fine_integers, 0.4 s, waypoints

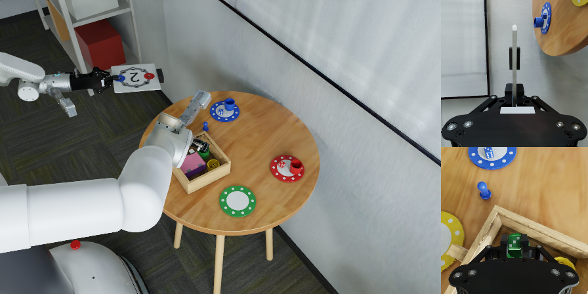R 573 52 63, 57 30 -77, 46 -89 -1, 15. L 426 375 149, 96 -25 -9, -9 2 -100, 4. Camera 223 -614 911, 35 56 -75, 86 -51 2
57329,5229,6302,-27254,-6627,-9888,1534,42610,37522,14911,-11421,14697,-13409,403

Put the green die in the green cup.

57267,5149,5465,-27271,-6663,-9966,2668,42600,37521,14884,-11423,14702,-13414,0
